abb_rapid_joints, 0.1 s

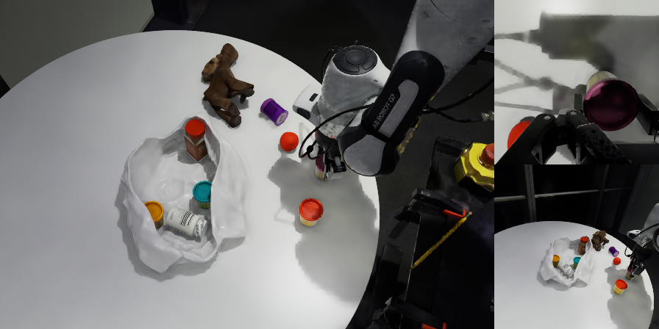R joints -19 30 2 -143 -7 174 -43, 424 -123 49, 0 0 -100, -53 85 0, 51. Camera 391 425 972, 18 -46 -87, -93 -37 0
MoveAbsJ [-19.3,30.3,1.6,-143.0,-7.0,174.5,-43.4], vmax, fine, tool0;
g_MoveTo 50.9;

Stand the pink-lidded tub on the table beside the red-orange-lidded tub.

MoveAbsJ [-19.5,30.1,1.8,-143.0,-6.8,174.0,-43.4], vmax, fine, tool0;
g_MoveTo 10.4;
